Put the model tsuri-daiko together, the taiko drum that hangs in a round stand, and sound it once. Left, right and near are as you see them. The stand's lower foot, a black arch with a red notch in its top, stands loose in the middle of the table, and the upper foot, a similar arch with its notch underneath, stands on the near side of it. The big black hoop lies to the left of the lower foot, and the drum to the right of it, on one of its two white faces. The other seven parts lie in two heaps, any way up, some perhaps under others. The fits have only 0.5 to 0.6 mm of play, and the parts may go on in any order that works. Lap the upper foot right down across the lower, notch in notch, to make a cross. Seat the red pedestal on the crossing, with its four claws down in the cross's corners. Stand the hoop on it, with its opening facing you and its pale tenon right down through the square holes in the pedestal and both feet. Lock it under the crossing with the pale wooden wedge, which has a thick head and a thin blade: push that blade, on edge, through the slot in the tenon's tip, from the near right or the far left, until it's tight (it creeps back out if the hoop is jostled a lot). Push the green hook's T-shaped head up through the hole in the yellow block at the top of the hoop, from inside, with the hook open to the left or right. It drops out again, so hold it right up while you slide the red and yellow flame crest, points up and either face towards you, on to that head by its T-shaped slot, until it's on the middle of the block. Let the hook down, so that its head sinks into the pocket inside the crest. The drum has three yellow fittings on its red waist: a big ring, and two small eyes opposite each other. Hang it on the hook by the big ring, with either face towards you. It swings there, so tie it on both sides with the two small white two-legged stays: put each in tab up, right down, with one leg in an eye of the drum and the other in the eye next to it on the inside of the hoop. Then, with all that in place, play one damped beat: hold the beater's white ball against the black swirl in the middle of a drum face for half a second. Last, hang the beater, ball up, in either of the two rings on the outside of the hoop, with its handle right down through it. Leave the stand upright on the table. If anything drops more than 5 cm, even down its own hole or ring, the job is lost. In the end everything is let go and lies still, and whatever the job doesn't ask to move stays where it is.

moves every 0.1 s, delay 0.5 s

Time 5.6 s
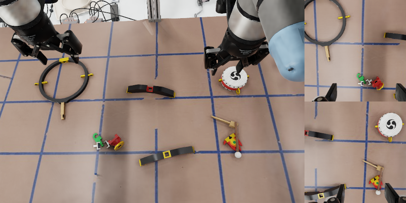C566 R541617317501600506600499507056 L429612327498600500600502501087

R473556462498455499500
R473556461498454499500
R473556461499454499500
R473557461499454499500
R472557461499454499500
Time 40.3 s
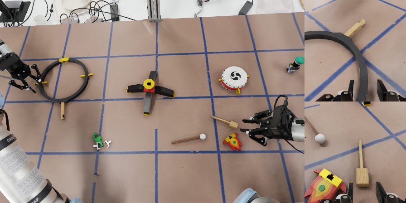C566 R576693302435570529541500591038 L356694349549571450428500431038

R494505502 L502501498
R496503501 L501499499501500501461
R497502501 L500499500501500501461
R498501501 L500498501501500501461
hold
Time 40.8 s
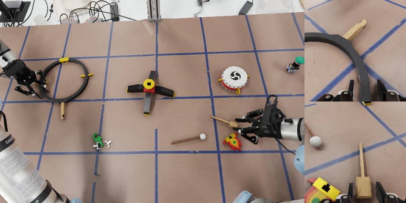C566 R571697305435570529542500591038 L361699344549571450428500430038

R499500500500500500462 L500499500500500500476
R500500500500500500462 L500499500500500500485
R500500500500500500462 L500500500500500500485
L500500500500500500485
R500498500500500500473
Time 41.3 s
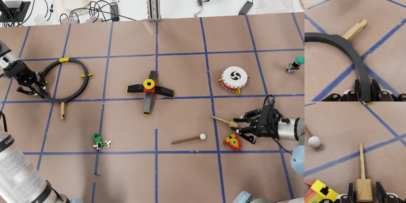C566 R570698305435570529542500591038 L361699344549572450428500430019

R500497500500500500476 L500500500
R500491500500500500476 L500496500
R500485500500500500476 L500491500
R501482500 L500488500
R501482501 L500487500
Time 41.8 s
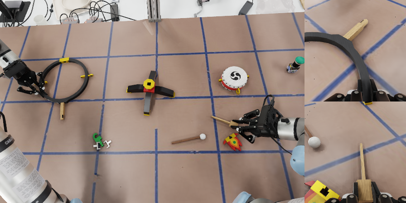C566 R570698305435570529542500591024 L361699344549572450428500430015

R501486501 L499489501
R501491501 L499493501
R501495501 L499496501
R501497501 L499497501
R501498501
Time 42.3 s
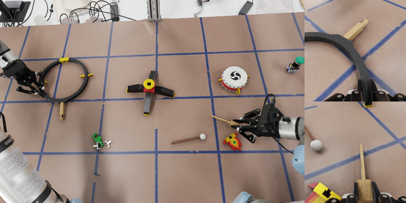C566 R570695305435570529542501591024 L361697344549572450428500430015

R501499501
hold
hold
hold
hold
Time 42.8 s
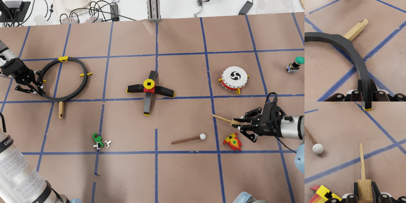C566 R570693305435570529542501591024 L361695344549572450428500430015

hold
R495500500 L505498500501500500490
R490499501 L509496500503501501490
R475498503 L523488501509501503490
R460498505 L536482502514501505490
R448497507 L548473502519502507490
R439496508 L557467503523502508490
R436495508498500499490 L562463503526502508490
R435494508497501498490 L565460503527502508490
R438495507495503495490 L567458503528503507490
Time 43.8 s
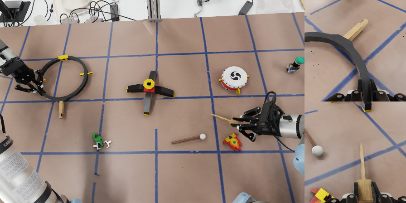C566 R568692306435570529542500591024 L363693344548574452428502431015

R441495507494505492490 L568456503529503507490
R444496508493509490490 L568455503529504506490
R445496508493512488490 L569454503529504505490
R446497508495515488490 L569454502529505504490
R446498508498518489490 L569454502530505503490
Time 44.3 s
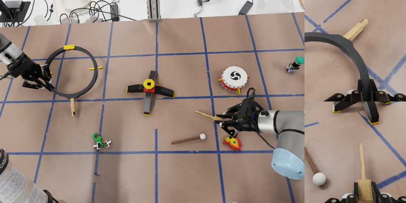C566 R551691309436571529542501591024 L379683345541587471426512434015

R447499508501519493490 L569455502530506502490
R449500509504521496490 L569455503530506501490
R451502508507521501490 L568457503529507500490
R453503508508521504490 L568458503529507500490
R453506508510520509490 L567461502529508499490
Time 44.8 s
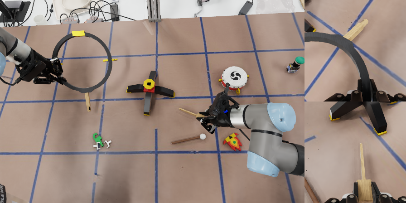C566 R534690312447580529550502586024 L399670346535594497422527443015

R453508508510520513490 L567463502529508499490
R453512511510518515490 L567466502529509498490
R454516514509516516490 L567468502528509498490
R464515515506511513490 L567471502528510497490
R473514513504507509490 L567473501528510496490
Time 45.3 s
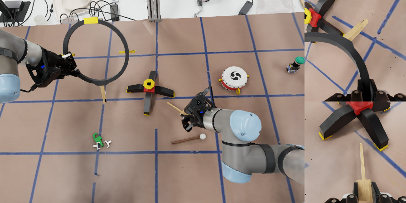C566 R519690315457580542567497574024 L419656347534591524419542459015

R483511509502503505490 L566477501527511496490
R490507506 L566481501527511496490
R495505503 L561490500525511496490
R498503501 L557498500523510496490
R499502500 L543505499517508497490
